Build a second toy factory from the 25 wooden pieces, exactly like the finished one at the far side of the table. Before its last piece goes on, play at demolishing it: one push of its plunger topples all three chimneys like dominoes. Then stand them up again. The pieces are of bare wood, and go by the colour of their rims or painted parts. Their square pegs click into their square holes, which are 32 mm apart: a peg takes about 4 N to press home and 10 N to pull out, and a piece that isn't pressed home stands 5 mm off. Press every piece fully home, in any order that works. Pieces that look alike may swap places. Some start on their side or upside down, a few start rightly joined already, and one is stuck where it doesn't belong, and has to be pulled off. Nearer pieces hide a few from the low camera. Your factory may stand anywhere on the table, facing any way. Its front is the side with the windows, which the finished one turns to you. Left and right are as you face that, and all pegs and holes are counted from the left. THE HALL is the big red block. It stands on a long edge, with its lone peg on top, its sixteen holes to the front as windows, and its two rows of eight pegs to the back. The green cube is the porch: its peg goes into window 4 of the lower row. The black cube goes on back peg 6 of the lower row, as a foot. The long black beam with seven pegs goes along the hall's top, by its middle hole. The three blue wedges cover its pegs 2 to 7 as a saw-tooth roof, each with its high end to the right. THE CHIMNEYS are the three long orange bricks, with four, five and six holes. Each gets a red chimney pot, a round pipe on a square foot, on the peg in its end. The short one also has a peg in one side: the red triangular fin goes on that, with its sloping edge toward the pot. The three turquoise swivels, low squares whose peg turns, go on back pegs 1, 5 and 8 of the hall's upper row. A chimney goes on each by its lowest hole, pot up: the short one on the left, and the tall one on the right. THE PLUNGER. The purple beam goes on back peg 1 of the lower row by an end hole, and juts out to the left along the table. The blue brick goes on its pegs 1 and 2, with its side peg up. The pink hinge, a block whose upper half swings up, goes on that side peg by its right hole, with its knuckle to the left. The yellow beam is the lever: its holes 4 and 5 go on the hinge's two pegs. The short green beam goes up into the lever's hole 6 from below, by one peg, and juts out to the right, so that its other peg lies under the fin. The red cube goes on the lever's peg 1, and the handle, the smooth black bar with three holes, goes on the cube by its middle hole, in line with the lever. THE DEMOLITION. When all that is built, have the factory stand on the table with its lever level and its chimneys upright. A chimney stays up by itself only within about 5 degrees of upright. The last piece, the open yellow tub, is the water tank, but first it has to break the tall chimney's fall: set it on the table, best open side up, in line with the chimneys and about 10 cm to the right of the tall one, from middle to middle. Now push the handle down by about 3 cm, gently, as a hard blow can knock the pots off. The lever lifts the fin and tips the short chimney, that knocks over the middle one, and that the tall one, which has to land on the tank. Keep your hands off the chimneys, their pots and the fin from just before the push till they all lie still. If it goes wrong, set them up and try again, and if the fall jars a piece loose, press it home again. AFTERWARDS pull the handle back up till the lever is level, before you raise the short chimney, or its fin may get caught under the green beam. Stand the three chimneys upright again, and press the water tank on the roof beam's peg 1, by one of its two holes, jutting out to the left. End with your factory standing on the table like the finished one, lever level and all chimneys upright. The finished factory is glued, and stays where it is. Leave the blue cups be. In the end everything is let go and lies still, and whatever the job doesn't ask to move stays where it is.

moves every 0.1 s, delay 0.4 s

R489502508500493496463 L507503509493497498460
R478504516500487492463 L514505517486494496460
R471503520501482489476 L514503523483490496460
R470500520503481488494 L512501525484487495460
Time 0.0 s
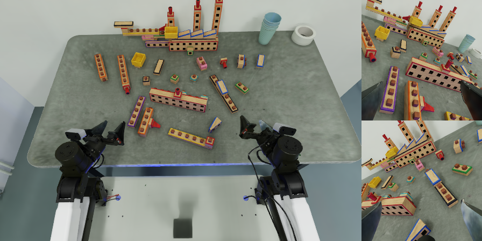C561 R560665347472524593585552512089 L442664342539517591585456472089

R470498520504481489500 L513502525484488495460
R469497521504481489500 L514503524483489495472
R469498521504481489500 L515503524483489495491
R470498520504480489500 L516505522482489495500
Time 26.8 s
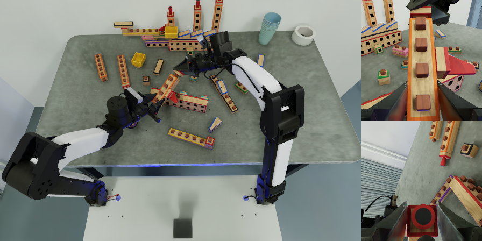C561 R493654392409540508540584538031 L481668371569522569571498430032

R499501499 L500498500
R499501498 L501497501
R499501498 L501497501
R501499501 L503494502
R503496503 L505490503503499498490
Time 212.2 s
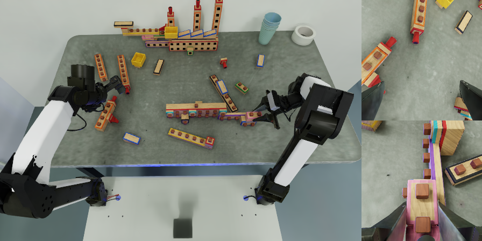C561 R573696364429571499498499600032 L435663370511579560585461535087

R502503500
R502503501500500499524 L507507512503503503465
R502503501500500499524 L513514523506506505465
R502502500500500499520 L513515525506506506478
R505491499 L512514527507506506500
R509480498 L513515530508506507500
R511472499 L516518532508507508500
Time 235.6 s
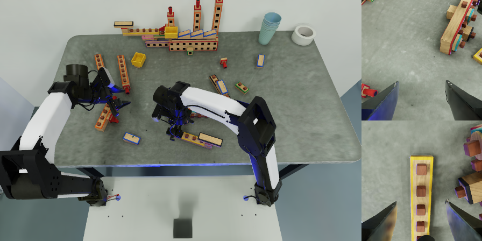C561 R498694347501600499532500595054 L448665369559569542549510414053

L500497501
L500497501
L500497500
hold
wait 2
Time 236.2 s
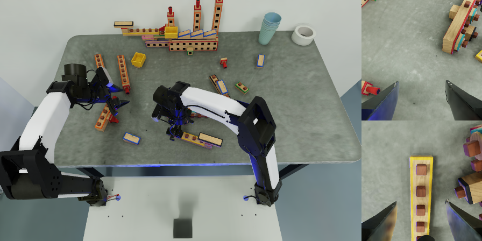C561 R498694348501600499532500595054 L447665369558569543550511414053

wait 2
R499510500
R499518500
R499520501
R498513502
R498510502
R499511501
R500512501
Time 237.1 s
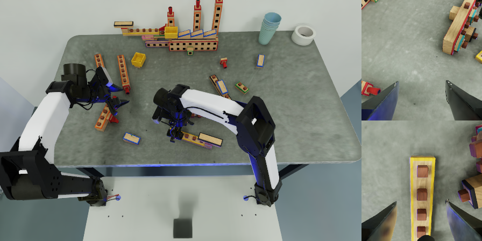C561 R498698347501600499532500595054 L447664369558569543550511414053

R500510501
R499509501
R500509501
R500509501
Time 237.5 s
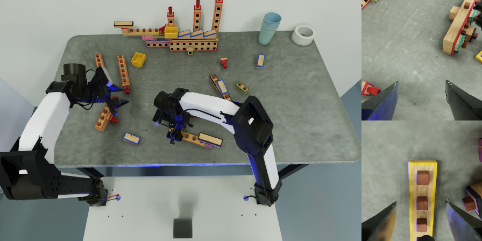C561 R497702347501600499532500595054 L447664369558569543550511414053

R500507501
R500504501
R500502501
R501502500500501500460
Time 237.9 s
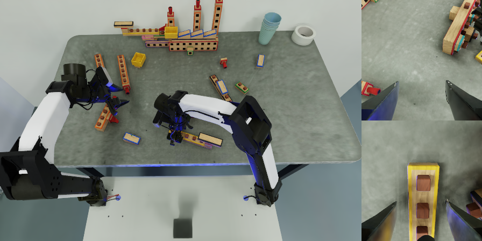C561 R497705347501600499532500595054 L447664369558569543550511414053

R501502500500501500460
R500501500500501500460
R500500501500500500470
R500500501500500500470
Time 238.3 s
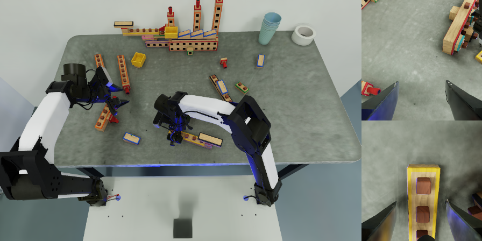C561 R497706347501600500532500595048 L447664369558569543550511414053

R500500501500500500470
hold
hold
hold
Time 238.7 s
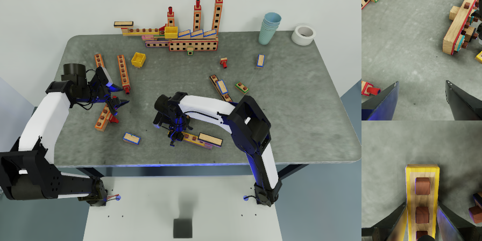C561 R497707347501600500533500594032 L447664369558569543550511414053

hold
R504482502
R508465504500501500490
R519454511500504500490
R530453515500505500490
R541460520499506499490
R545465523499506499490
R541475521499506499490
R535482518500505500490
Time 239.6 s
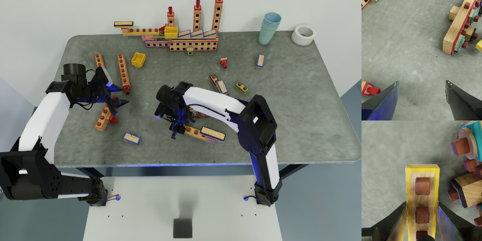C561 R501695352499600501537500593032 L447664369558569543550511414053

R531487516500504500490
R521490510
R521492511500502500490
R525492513500503501490
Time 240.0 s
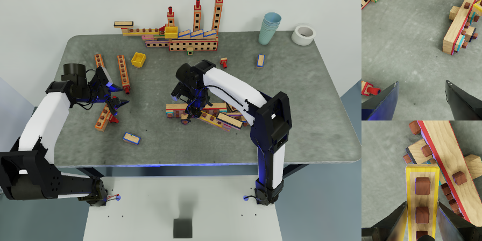C561 R516684362501600500546499589032 L447664369558569543550511414053

R532492519500505501490
R522495512500503500490
R520496511499502500490
R525497513499503500490
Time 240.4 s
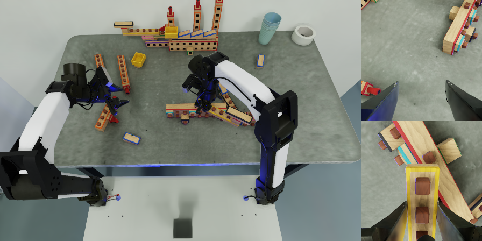C561 R525682368501600500551499586032 L447664369558569543550511414053

R533496519500505500490
R522496512500503500490
R520497511499503501490
R524497514499503501490
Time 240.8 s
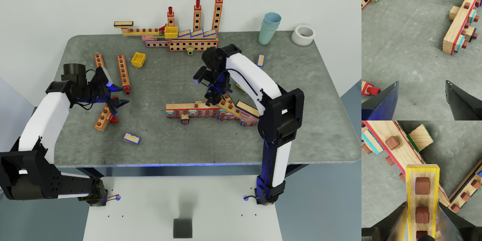C561 R535680374501600500556499583032 L447664369558569543550511414053

R532498519499505500490
R522498512
R520501510499502500490
R524503513500503500490
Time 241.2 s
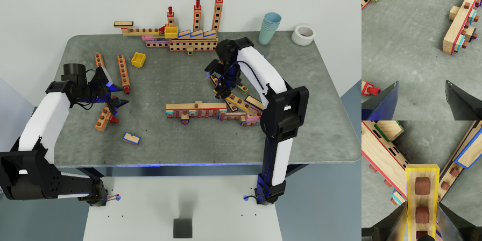C561 R545679381500600500561499579032 L447664369558569543550511414053

R531506518500505500490
R521504512500503500490
R518508511500503501490
R521512514500503501490
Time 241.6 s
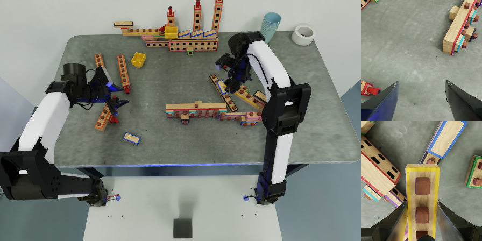C561 R555679387501600500565500576032 L447664369558569543550511414053

R528517518500504501490
R518511512
R511511510500501500490
R509512509500501501490
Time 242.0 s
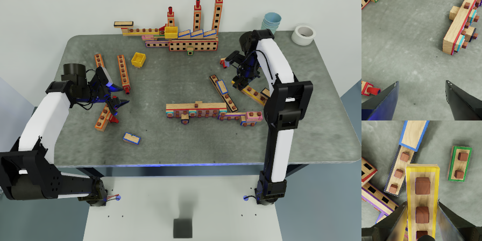C561 R564683393501600499570500571032 L447664369558569543550511414053

R512515508500502501490
R511512507
R507509506500501500490
R503508503
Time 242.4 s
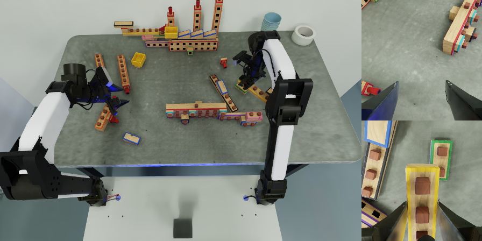C561 R571688398501600499573500568032 L447664369558569543550511414053

R501506501
R501505500
R501506499
R502505499
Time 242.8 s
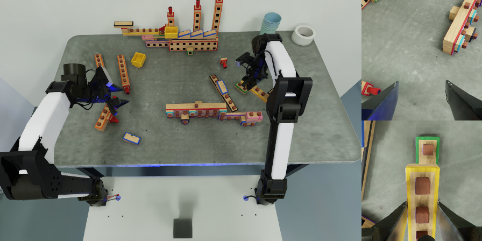C561 R576693400501600499575500566032 L447664369558569543550511414053

R502505499
R502506499
R501506499
R500503499
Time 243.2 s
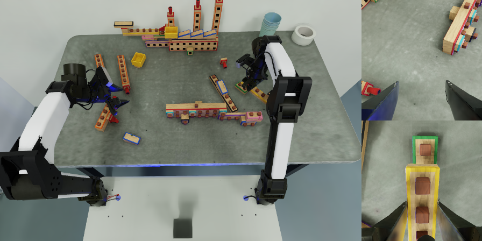C561 R576695401501600499575500566032 L447664369558569543550511414053

hold
hold
hold
hold
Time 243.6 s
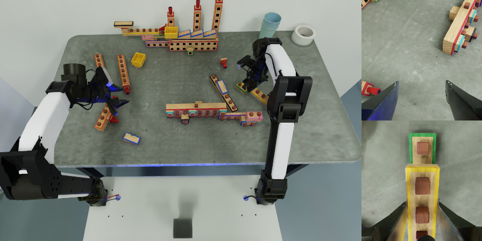C561 R577697401501600499575500566032 L447664369558569543550511414054

hold
hold
hold
R500500500
R501502500
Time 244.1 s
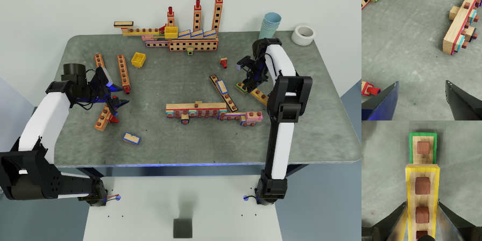C561 R577698400501600499575500566032 L447664369558569543550511414054

R501503499
R502504500501500501490
R502502501
R501501502
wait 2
R499501501
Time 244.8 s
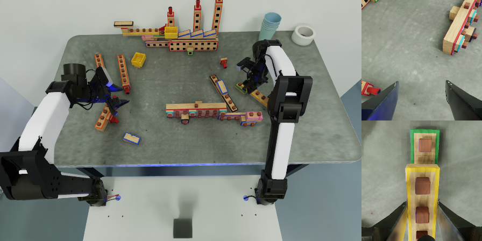C561 R578699400501600498575501566032 L447664369558569543550511414054

R499502501
R499503500
R500504500
R500504501
R500504501
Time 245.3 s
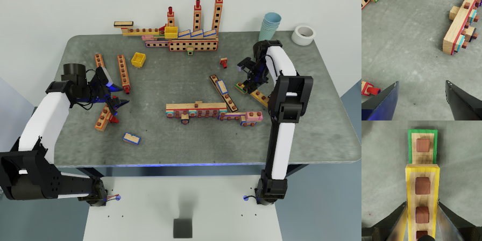C561 R578700400500600499575500566032 L447664369558569543550511414054

R500504500
R500504500
R500505499498500500490
R500506498
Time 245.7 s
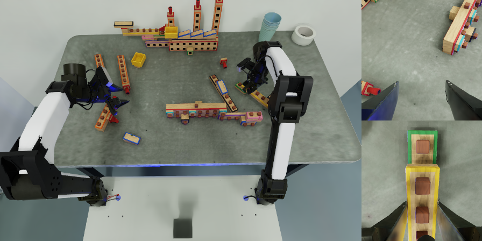C561 R578700400500600500575500566032 L447664369558569543550511414054

R500508497497500499490
R500509497497500499490
R500509497497500499490
R501510498
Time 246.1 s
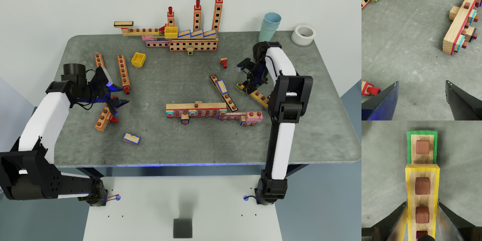C561 R578701400500600500575500566032 L447664369558569543550511414054

R501512497497500498490
R501513495495500498490
R501515493494500498490
R500515493494500498490
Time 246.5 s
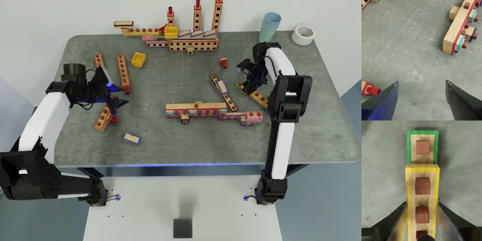C561 R578702400500600499575501566032 L447664369558569543550511414054

R501515493494500498490
R500517492494500498490
R500519490493500498490
R501521490493500498490
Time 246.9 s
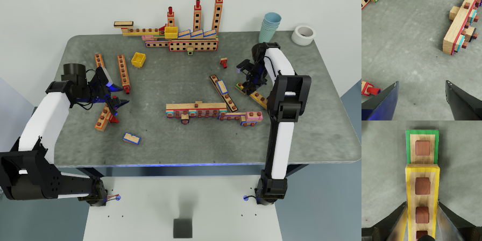C561 R578703400500600498575501567032 L447664369558569543550511414054

R501522490493500499490
R500500500500500500490
hold
R500503499
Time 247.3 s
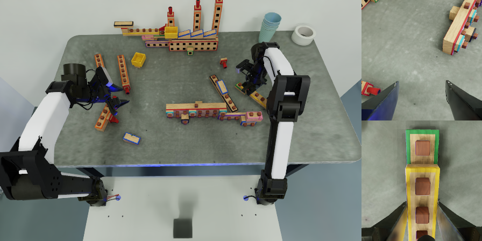C561 R578703400502600497574501567032 L447664369558569543550511414054

R500504498
R499487493499497500490
R497471488499494500490
R494466479499487499490
R492471474499482499490
R491481470499478499490
R492486470499478499490
R492486472500478498490
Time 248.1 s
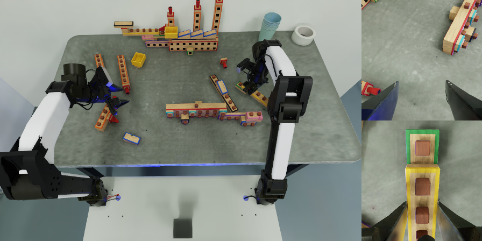C561 R578697397502600497571501570032 L447664369558569543550511414054

R492486473500478498490
R492487473500478499490
R492487472500478499490
R492487472500478499490
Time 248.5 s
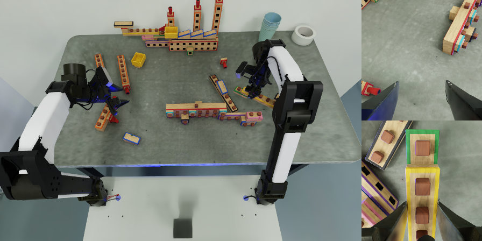C561 R575689387502600496554502584032 L447664369558569543550511414054

R492487473500478498490
R496492483500485498490
R497496485500487499490
R497498484500488499490
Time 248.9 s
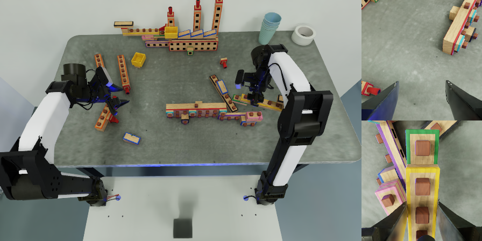C561 R572683375503600497527502596032 L447664369558569543550511414054

R495497483500488499490
R497498489500491499490
R500502495500495499490
R503504498
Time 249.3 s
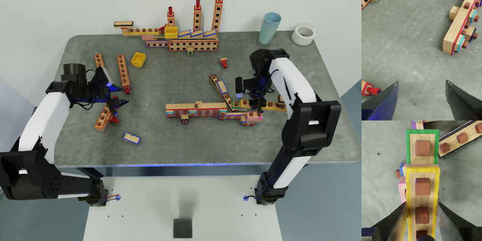C561 R570680368504600499508501600032 L447664369558569543550511414054

R503505500
R504505501
R504506501
R504506500
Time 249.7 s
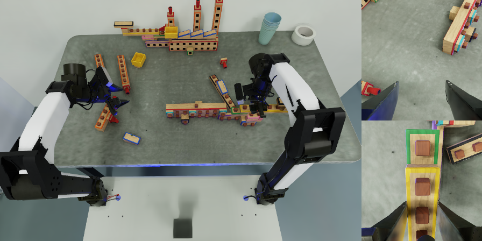C561 R569680363504600498498502600032 L447664369558569543550511414054

R504505501
R505505501
R504504501
R502502500
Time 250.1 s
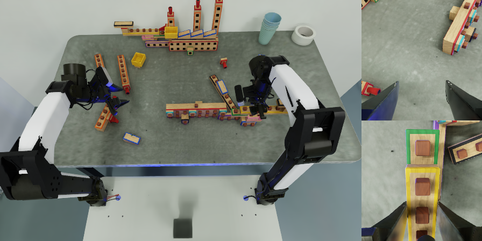C561 R569682363504600498497502600032 L447664369558569543550511414054

hold
hold
hold
hold
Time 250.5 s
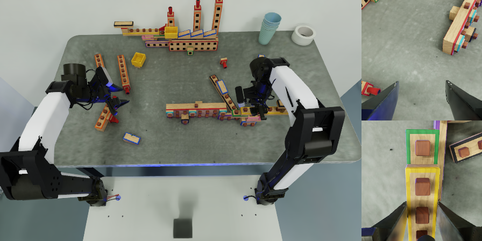C561 R570684364504600499497502600032 L447664369558569543550511414054

R502503500
R502506500
R502508500
R502508501
R502508501
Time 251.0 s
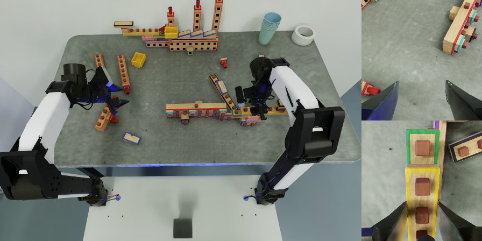C561 R570684364504600499497501600032 L447664369558569543550511414054

R502507501
R501505501
R501502501
hold
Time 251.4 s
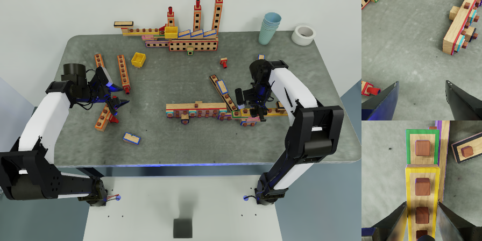C561 R571687363504600498497502600032 L447664369558569543550511414054

R501502501
R501503501
R501504501
R501506501
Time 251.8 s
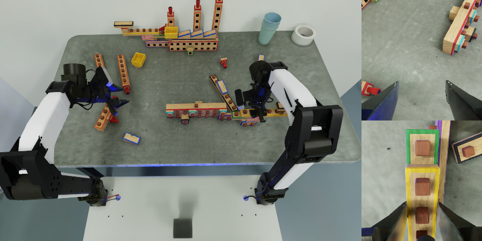C561 R571688363504600499497501600032 L447664369558569543550511414054

R501507501
R501508501
R501509501
R501509501
R500500500
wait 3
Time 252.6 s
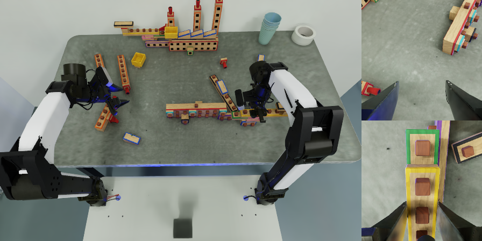C561 R571688363504600500497501600032 L447664369558569543550511414054

hold
hold
hold
R500498499
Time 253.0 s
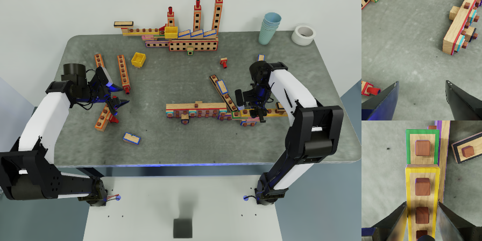C561 R571688363504600499497501600032 L447664369558569543550511414054

R500495499
R496494500
R492495503
R490495503502500500490
R491496503
R494495503
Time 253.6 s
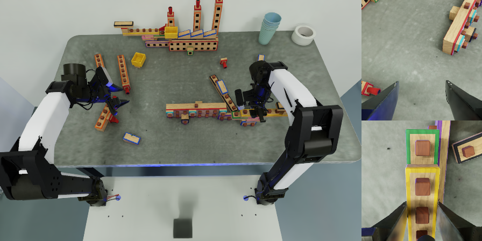C561 R571688363505600499497502600032 L447664369558569543550511414054

R498495503
R501496502
R502497501
R503497502
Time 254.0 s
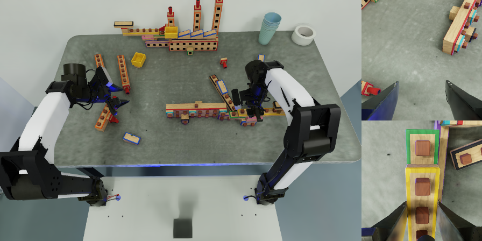C561 R568687364505600499496501600032 L447664369558569543550511414054

R504497502
R504497502
R502497501
R500497501
